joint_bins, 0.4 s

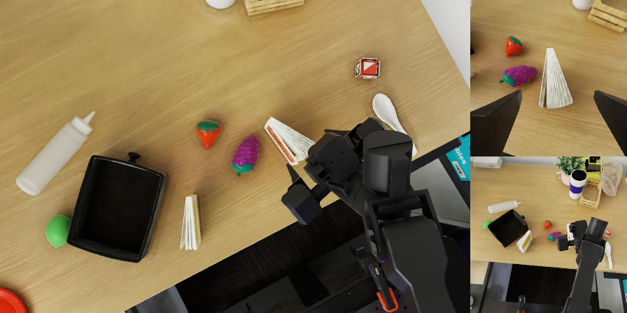R joints -18 106 80 -29 -20 -26, 465 -94 132, 62 15 -77, 23 -97 0, 80. Camera 484 36 858, 5 -2 -100, -48 -88 0

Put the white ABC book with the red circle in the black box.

135 148 127 150 132 134 236
